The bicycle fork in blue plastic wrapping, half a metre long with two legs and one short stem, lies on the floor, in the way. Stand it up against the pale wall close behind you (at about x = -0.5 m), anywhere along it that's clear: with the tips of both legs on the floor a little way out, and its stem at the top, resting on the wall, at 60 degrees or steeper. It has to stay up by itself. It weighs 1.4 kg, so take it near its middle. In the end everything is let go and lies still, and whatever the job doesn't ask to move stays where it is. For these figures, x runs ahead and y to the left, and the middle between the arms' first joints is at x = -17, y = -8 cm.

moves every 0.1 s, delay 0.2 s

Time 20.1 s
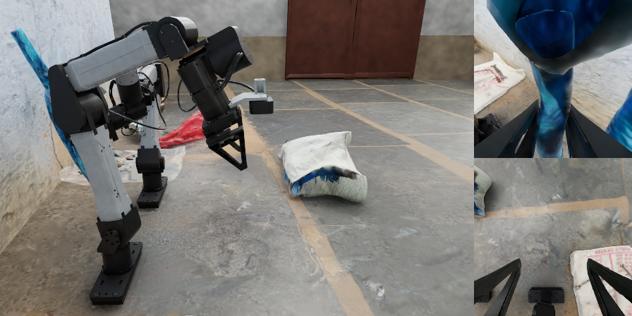C521 R503563417546589502503501400098 L397569460424527441437488577037

L475483498481517502490
L478482499483516504490
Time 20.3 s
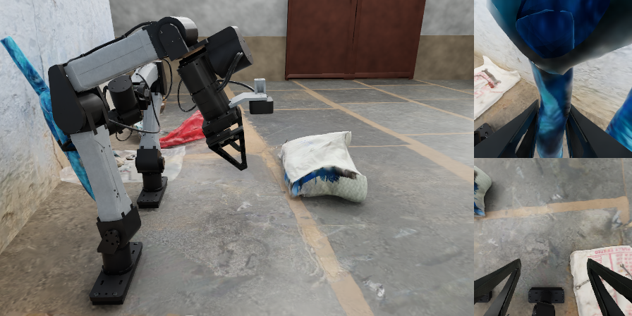C521 R503563417546589502503501400098 L393571459420529447443494582037

L481481499485514505490
L482480499486513506490
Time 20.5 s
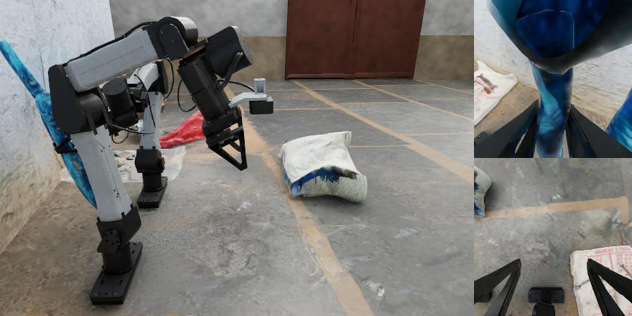C521 R503563417546589502503501400098 L390573459418529451448498585037

L482479501487513506490
L483479501487513506490
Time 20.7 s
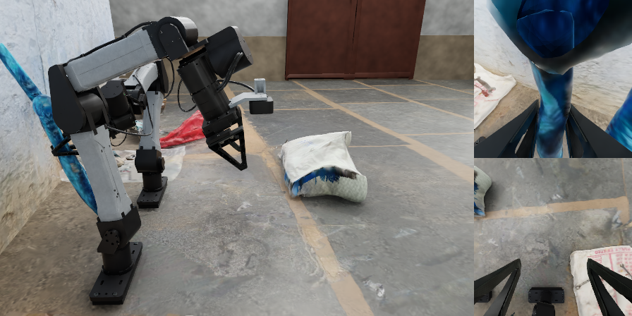C521 R503563417546589502503501400098 L389574458417530453450501587037

L484478501487513507490
L485477501488512507490
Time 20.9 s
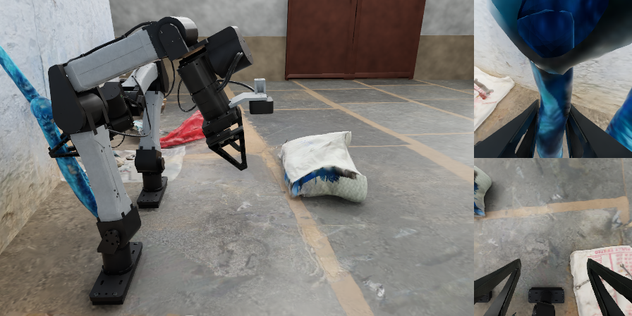C521 R503563417546589502503501400098 L387575458416530455453502588037

L486474501488511508490
L488471502488510509490
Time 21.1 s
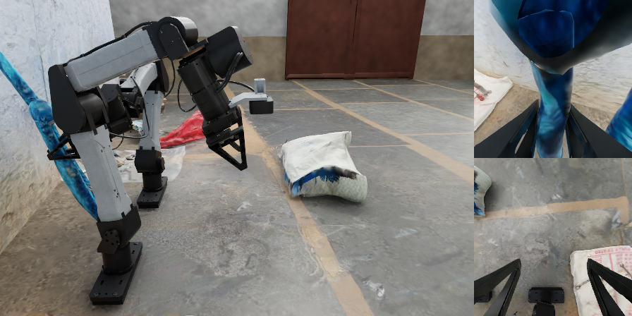C521 R503563417546589502503501400098 L386577458416531456455503589037

L489470502488509509490
L490470502489509509490
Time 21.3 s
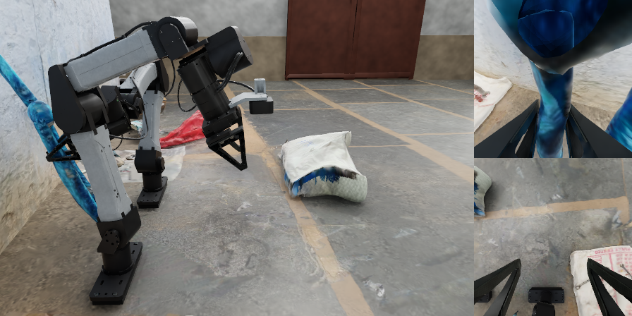C521 R503563417546589502503501400098 L386577458415532457456504590037

L490471503489509509490
L490471503490509509490
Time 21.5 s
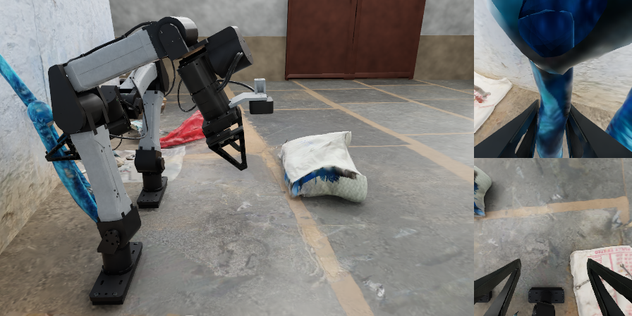C521 R503563417546589502503501400098 L386577458415531457456504590037

L491472503490509509490
L492474502491508508490
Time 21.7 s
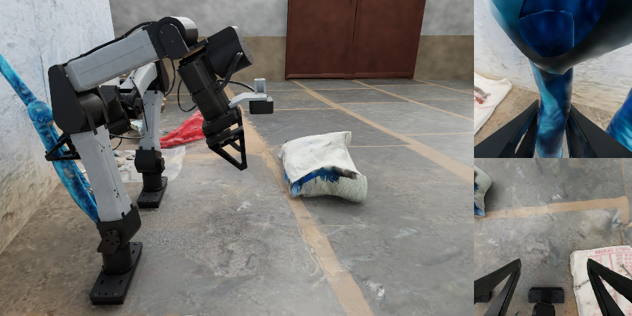C521 R503563417546589502503501400098 L385576458415530457457505590037

L494478501492506506490
L496482500492504504490
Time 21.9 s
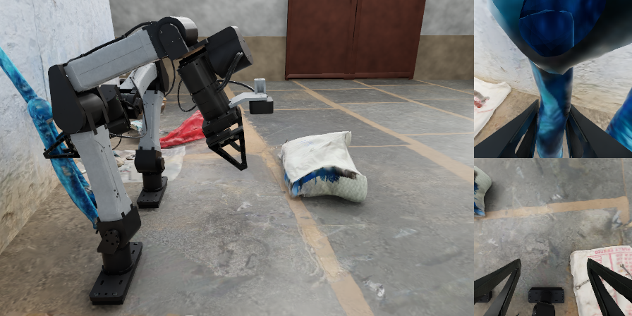C521 R503563417546589502503501400098 L384575458413527459459505591037

L498486499493502503490
L499490497494500501490
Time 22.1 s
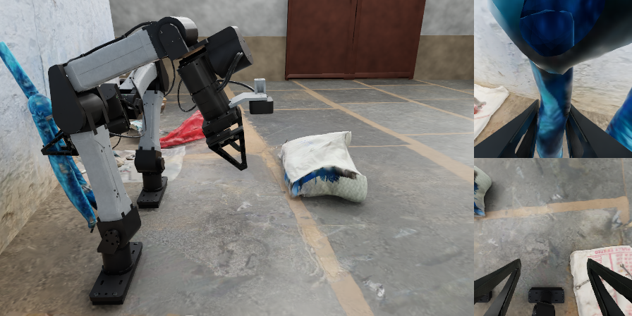C521 R503563417546589502503501400098 L383573459411524462462505592037

L501494497496499500490
L501498497
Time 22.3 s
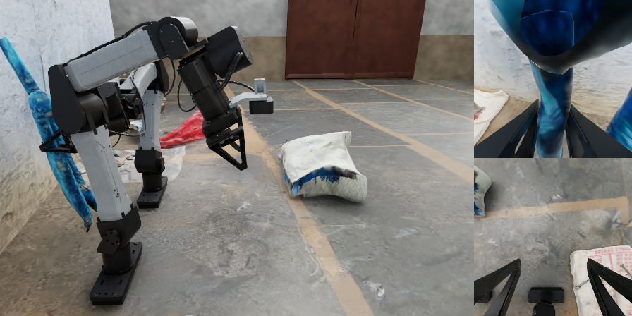C521 R503563417546589502503501400098 L383571459409521463464507593037

L502500497
L502500498
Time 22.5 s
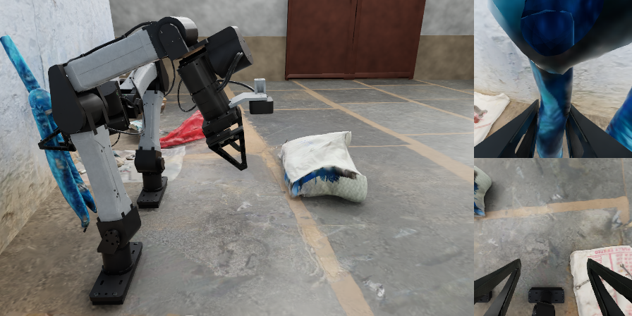C521 R503563417546589502503501400098 L383570459409520463464509593037

L499502497
L497504497
L496505497
L496508496501497499490
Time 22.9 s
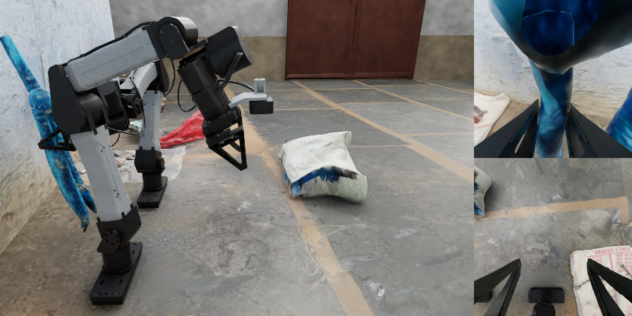C521 R503563417546589502503501400098 L382569459409519463464509593037

L497511494501496499490
L498513493502495499490
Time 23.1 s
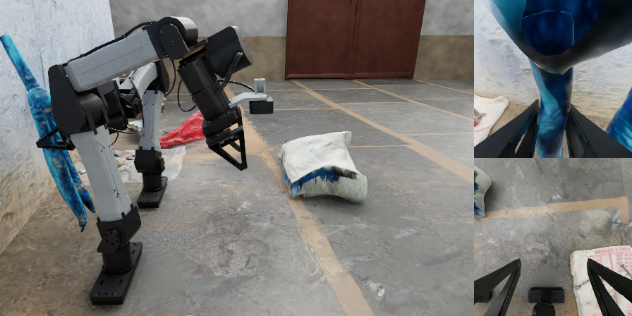C521 R503563417546589502503501400098 L381569460408519465466510593037

L498517492503494498490
L498521492504494498490
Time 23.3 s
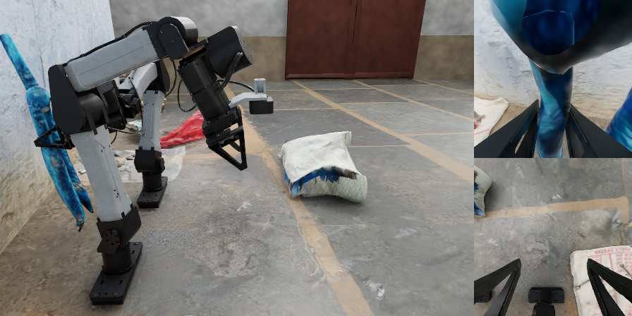C521 R503563417546589502503501400098 L380568460408518465466511594037

L499523492504494498490
L499525493504494498490
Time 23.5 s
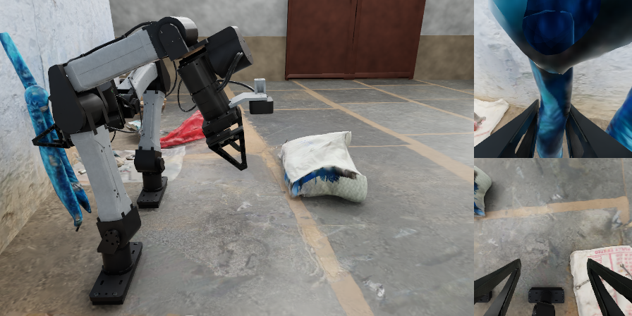C521 R503563417546589502503501400098 L379568459408517465466512593037

L498525493504494498490
L498524493504494497490
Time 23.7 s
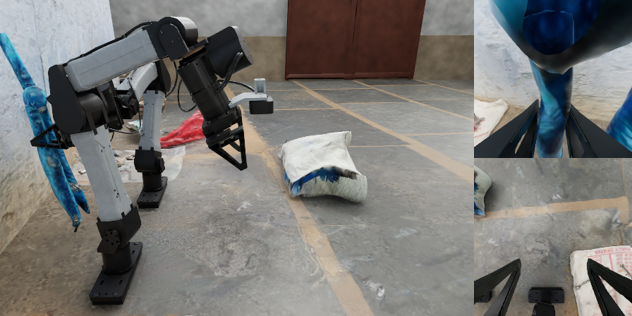C521 R503563417546589502503501400098 L378568459408517465466511593037

L498523492504493498490
L499523492503493498490
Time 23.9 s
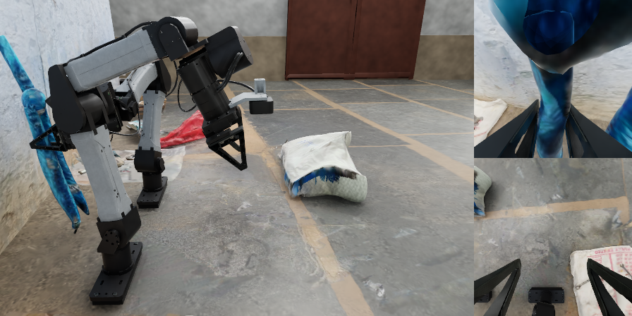C521 R503563417546589502503501400098 L377570459408518465466511594037

L500522492503493498490
L499522492503493498490
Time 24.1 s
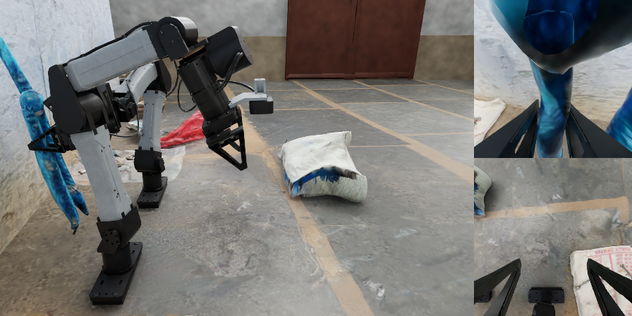C521 R503563417546589502503501400098 L376571459408518465466510594037

L499522492502493498490
L499521492501493498490
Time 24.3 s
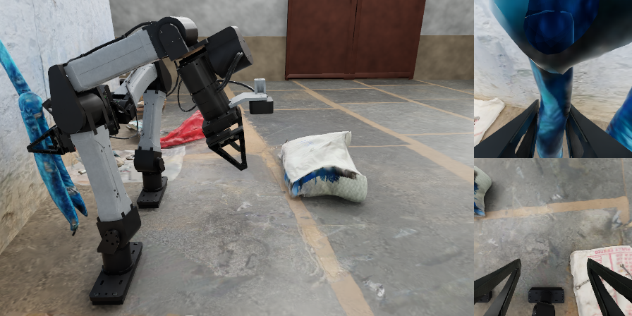C521 R503563417546589502503501400098 L375572459408519465466509594037

L499521492501493498490
L499520491501493498490
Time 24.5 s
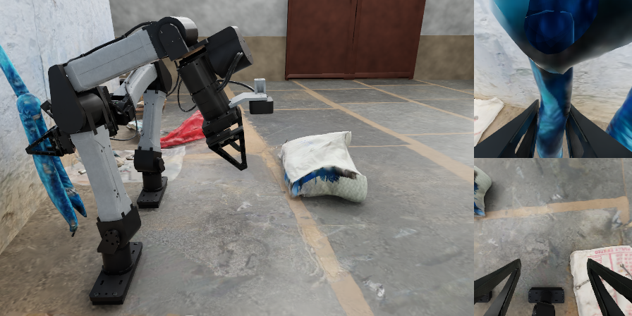C521 R503563417546589502503501400098 L374573459408519465466509593037

L500518492501493498490
L501519492501493498490
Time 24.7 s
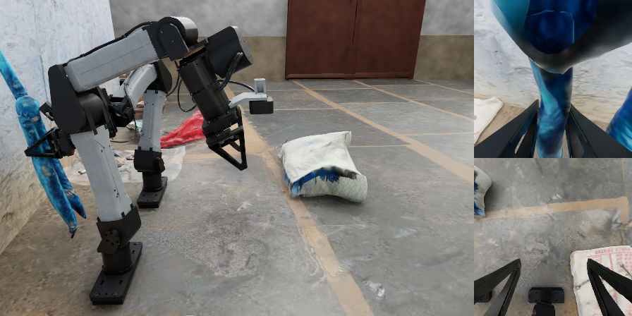C521 R503563417546589502503501400098 L373574459409520464465509593037

L502520493500494498490
L503520493500494498490
